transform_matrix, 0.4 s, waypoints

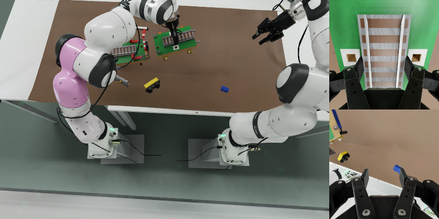R 447 -430 264, -18 55 -82, -10 -84 -54, 57. L 517 -13 151, -4 -18 -98, 96 25 -9, 67. Camera -195 18 1042, 30 1 -95, 5 -100 1
right matrix: 0.978 -0.103 -0.183 0.447 0.014 -0.837 0.548 -0.430 -0.209 -0.538 -0.817 0.264; gripper: 0.057
left matrix: -0.261 0.964 -0.043 0.517 0.951 0.250 -0.182 -0.013 -0.165 -0.089 -0.982 0.151; gripper: 0.067

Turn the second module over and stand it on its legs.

right matrix: 0.978 -0.099 -0.183 0.447 0.017 -0.838 0.545 -0.429 -0.208 -0.536 -0.818 0.264; gripper: 0.058
left matrix: -0.230 0.973 0.018 0.535 0.973 0.230 -0.002 -0.017 -0.006 0.017 -1.000 0.117; gripper: 0.026
